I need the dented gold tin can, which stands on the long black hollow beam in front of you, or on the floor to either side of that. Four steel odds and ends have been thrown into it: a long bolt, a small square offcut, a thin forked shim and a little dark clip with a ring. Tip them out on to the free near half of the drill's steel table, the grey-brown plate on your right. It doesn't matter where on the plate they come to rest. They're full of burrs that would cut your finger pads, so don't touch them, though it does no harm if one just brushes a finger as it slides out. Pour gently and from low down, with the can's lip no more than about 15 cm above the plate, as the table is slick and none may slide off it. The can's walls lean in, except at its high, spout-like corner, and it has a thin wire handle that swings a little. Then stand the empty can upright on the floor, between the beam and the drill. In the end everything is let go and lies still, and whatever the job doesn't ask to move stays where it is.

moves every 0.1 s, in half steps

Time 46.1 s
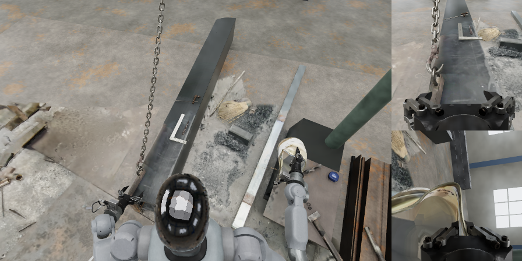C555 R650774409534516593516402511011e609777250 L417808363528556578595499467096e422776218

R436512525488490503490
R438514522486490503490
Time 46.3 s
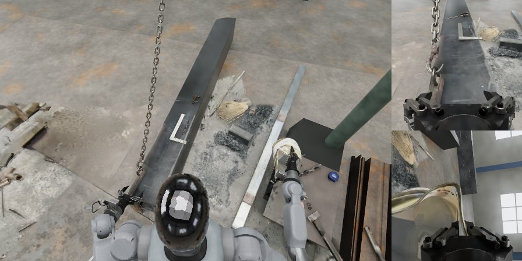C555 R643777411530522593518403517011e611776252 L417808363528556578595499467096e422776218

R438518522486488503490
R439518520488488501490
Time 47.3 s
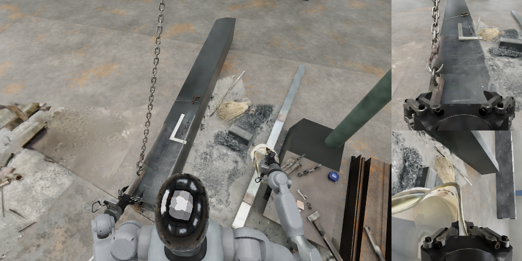C555 R611792418510548587516413546011e618770263 L417808363528556578595499467096e422776218

R442534507486490502490
R443534504485490500490e495510530
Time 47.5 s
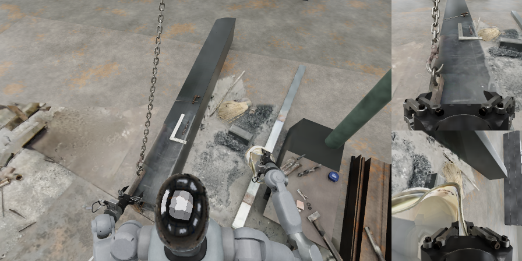C555 R605796418506553585514415551011e618770267 L417808363528556578595499467096e422776218

R441536503484490500490e493514531
R439534503486490502490
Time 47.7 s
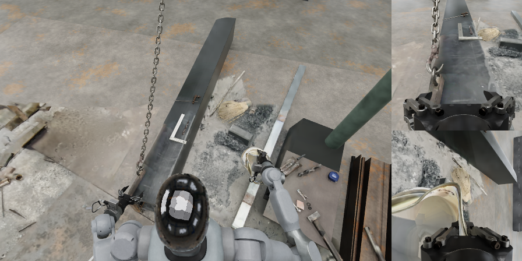C555 R599800419503558582512419557011e618771270 L417808363528556578595499467096e422776218

R441538503486488502490
R442542500484488500490
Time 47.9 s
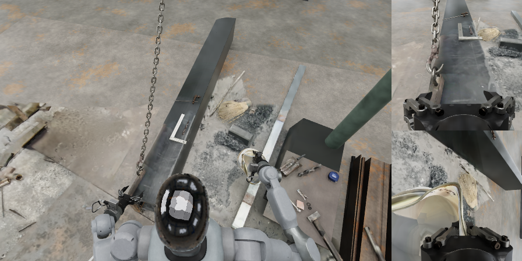C555 R593804419499562579510422562010e618772273 L417808363528556578595499467096e422776218

R444540500484490500490
R442540498485490500491
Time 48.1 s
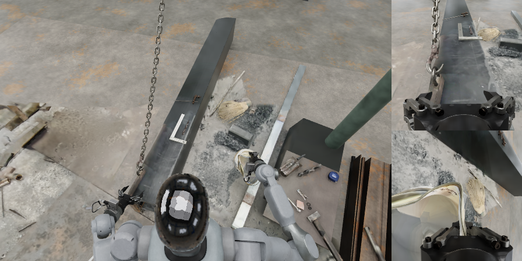C555 R587807418497566575507425566009e617772277 L417808363528556578595499467096e422776218

R441542496485490500492
R441542496484490500492
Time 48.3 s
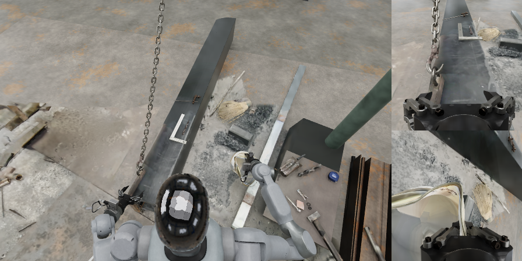C555 R581812418494570571504429570009e616774280 L417808363528556578595499467096e422776218

R441542496484490500492e475526539
R439542497485490500492e473528540
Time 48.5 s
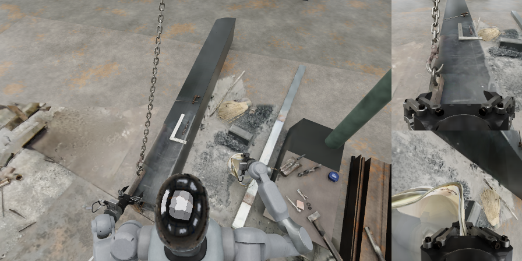C555 R577814417493573568501432573009e615775283 L417808363528556578595499467096e422776218

R439542495485490500492
R438542493483490498492
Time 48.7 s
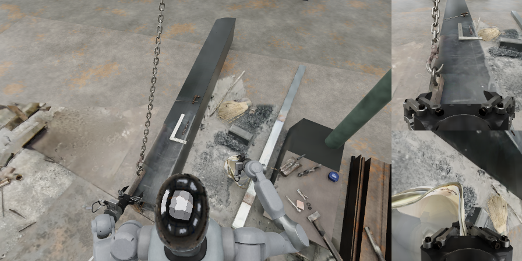C555 R571819417490577564498436577009e612777286 L417808363528556578595499467096e422776218

R440546493483490498492
R438544493483490498492
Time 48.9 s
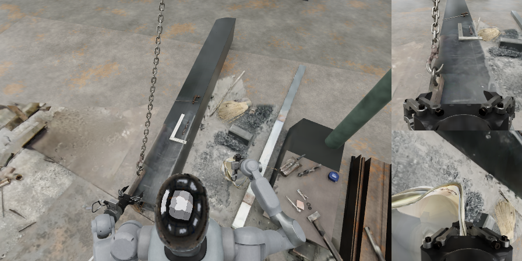C555 R566822416489580559495440580009e610778290 L417808363528556578595499467096e422776218

R440548491483490498492
R438546491485490498492
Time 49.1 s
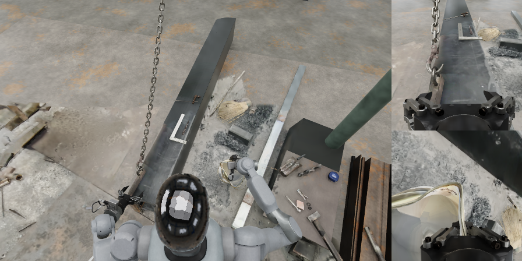C555 R560827415488583554491445583009e608779294 L417808363528556578595499467096e422776218

R441548488483490498492
R441550488483490496492
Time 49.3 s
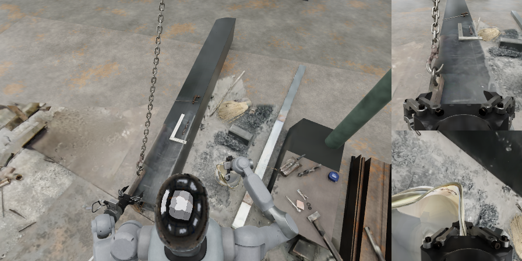C555 R553833414487587547487451586009e605781299 L417808363528556578595499467096e422776218

R443550488484490496492
R443550486484490496492
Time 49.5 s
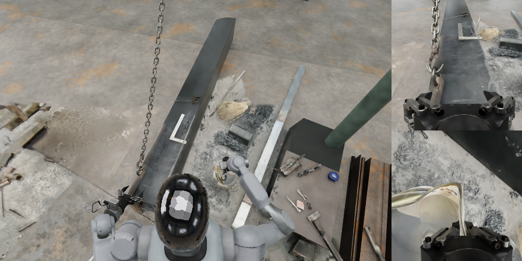C555 R548837413487590543483456588009e602782303 L417808363528556578595499467096e422776218

R446556483483492496492e478498545
R449558486482492494492e477494547
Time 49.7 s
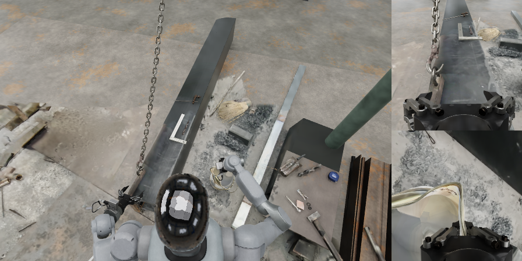C555 R543842412487592537479461590009e600782307 L417808363528556578595499467096e422776218

R455558485484492494492
R459564484484494494492
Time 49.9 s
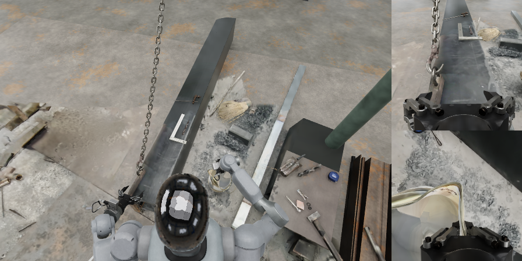C555 R539848411489594533476465591009e597782310 L417808363528556578595499467096e422776218

R463568485486494493492
R468562488486496493492e473500532
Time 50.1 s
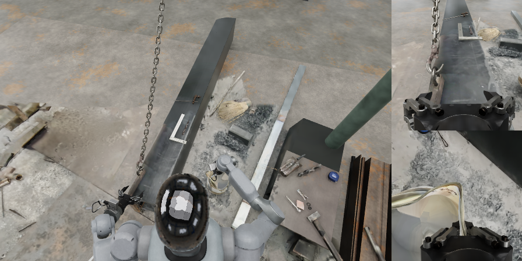C555 R536854410490595528474470592009e594783313 L417808363528556578595499467096e422776218

R479540489491498496492e488492526
R490534494
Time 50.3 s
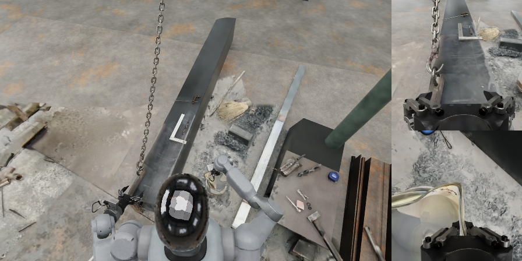C555 R534857409491596527473472592009e593782315 L417808363528556578595499467096e422776218

R499538494498498499492
R498538490
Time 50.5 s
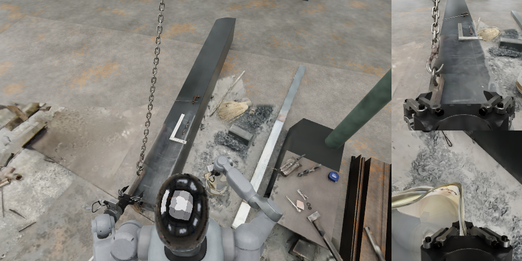C555 R535861410491596527472472592009e592783315 L417808363528556578595499467096e422776218

R495534489
R494528491
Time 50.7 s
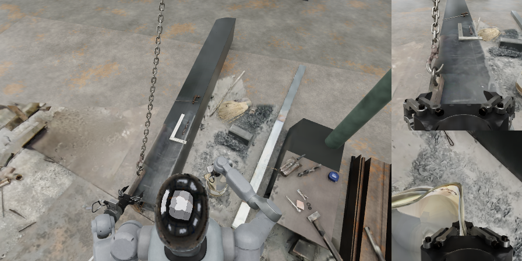C555 R534863410491596527472472592009e592783315 L417808363528556578595499467096e422776218

R496524491496498501492e501494506
R496520491e504492507
